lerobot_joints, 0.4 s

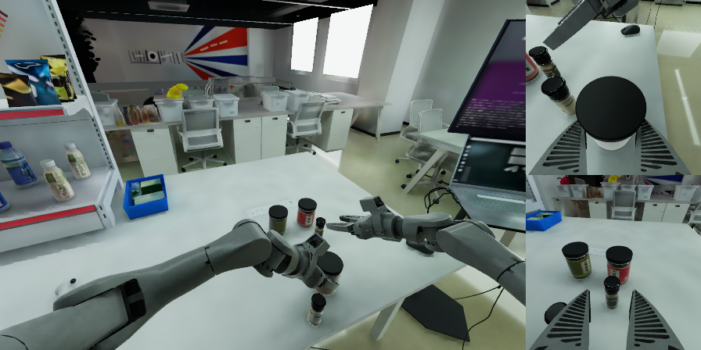R joints -37 -54 -18 -91 42 -30 25, 673 -268 151, 70 45 -55, 54 -84 0, 69. L joints 13 21 63 -102 -53 58 14, 494 -187 83, 36 -56 -74, -84 -54 0, 87. Base. Camera 46 26 716, 87 -1 -49, 0 -100 1
{"right_j1.pos": -37.4, "right_j2.pos": -54.4, "right_j3.pos": -17.8, "right_j4.pos": -91.3, "right_j5.pos": 41.8, "right_j6.pos": -29.8, "right_j7.pos": 25.0, "right_grip.pos": 57, "left_j1.pos": 12.9, "left_j2.pos": 20.9, "left_j3.pos": 62.9, "left_j4.pos": -102.2, "left_j5.pos": -52.9, "left_j6.pos": 57.6, "left_j7.pos": 13.6, "left_grip.pos": 72, "forward.pos": 0.0, "left.pos": 0.0, "turn_left.pos": 0.0}

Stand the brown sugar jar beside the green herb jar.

{"right_j1.pos": -37.4, "right_j2.pos": -54.4, "right_j3.pos": -17.8, "right_j4.pos": -91.3, "right_j5.pos": 41.8, "right_j6.pos": -29.8, "right_j7.pos": 25.0, "right_grip.pos": 59, "left_j1.pos": 12.6, "left_j2.pos": 20.7, "left_j3.pos": 61.5, "left_j4.pos": -103.6, "left_j5.pos": -54.5, "left_j6.pos": 59.8, "left_j7.pos": 14.8, "left_grip.pos": 46, "forward.pos": 0.0, "left.pos": 0.0, "turn_left.pos": 0.0}
